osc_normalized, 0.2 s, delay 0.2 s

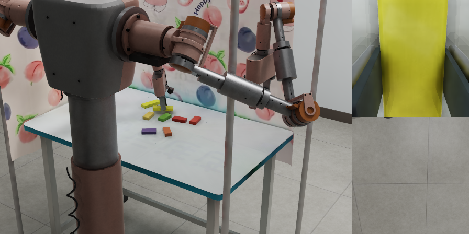R 260 -488 325, -1 -1 -100, 100 -2 -1, 78. L 600 142 31, 7 -13 -99, -86 -50 1, 29. Camera -1244 -1203 1015, 75 52 -41, 57 -82 0

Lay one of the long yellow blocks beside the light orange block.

[0.000, 0.000, 0.000, 0.000, 0.000, 0.000, -1.00, -0.101, 0.132, 0.107, 0.007, -0.005, 0.230, 0.42]
